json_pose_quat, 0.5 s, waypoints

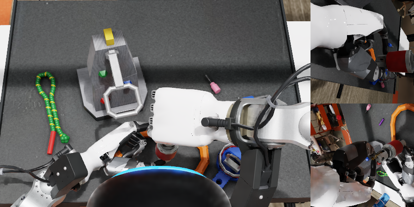R 256 -38 200, 27 2 -96, 7 100 4, 5, tips 5 91 178, -5 113 175, -14 82 116, -32 84 115, -51 89 116. L 251 -23 109, -16 -99 0, -98 16 7, 28, tips -3 -76 183, -12 -122 179, -21 -81 116, -38 -83 114, -56 -87 113. Camera 2 17 861, 42 -3 -91, -1 -100 3
{"right": {"position": [0.256, -0.038, 0.200], "rotation": [0.134, 0.035, 0.990, 0.016], "gripper": 0.005, "thumb": [0.005, 0.091, 0.178], "index": [-0.005, 0.113, 0.175], "middle": [-0.014, 0.082, 0.116], "ring": [-0.032, 0.084, 0.115], "little": [-0.051, 0.089, 0.116]}, "left": {"position": [0.251, -0.023, 0.109], "rotation": [0.556, 0.475, -0.523, 0.439], "gripper": 0.028, "thumb": [-0.003, -0.076, 0.183], "index": [-0.012, -0.122, 0.179], "middle": [-0.021, -0.081, 0.116], "ring": [-0.038, -0.083, 0.114], "little": [-0.056, -0.087, 0.113]}}

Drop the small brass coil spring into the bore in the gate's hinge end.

{"right": {"gripper": 0.014, "thumb": [0.005, 0.090, 0.179], "index": [-0.005, 0.115, 0.176]}, "left": {"rotation": [0.556, 0.475, -0.522, 0.438], "gripper": 0.000, "thumb": [-0.003, -0.075, 0.183]}}
